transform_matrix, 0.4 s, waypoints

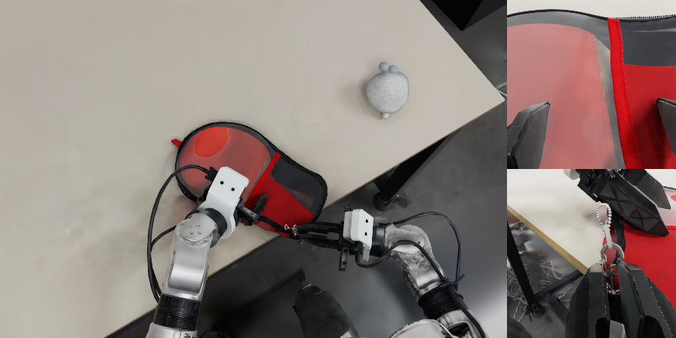R 215 -161 43, 66 74 -14, 74 -67 -3, 7. L 334 -128 35, 32 -76 -57, -91 -42 4, 67. Camera 110 3 844, 29 -18 -94, -54 -84 0
right matrix: 0.111 0.744 0.658 0.215 0.086 -0.667 0.740 -0.161 0.990 -0.025 -0.139 0.043; gripper: 0.007
left matrix: 0.266 -0.909 0.321 0.334 -0.505 -0.415 -0.757 -0.128 0.821 0.039 -0.570 0.035; gripper: 0.067

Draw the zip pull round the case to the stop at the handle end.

right matrix: 0.054 0.770 0.635 0.209 0.164 -0.634 0.755 -0.145 0.985 0.064 -0.161 0.044; gripper: 0.000
left matrix: 0.281 -0.931 0.232 0.306 -0.604 -0.360 -0.711 -0.123 0.746 0.060 -0.664 0.053; gripper: 0.047
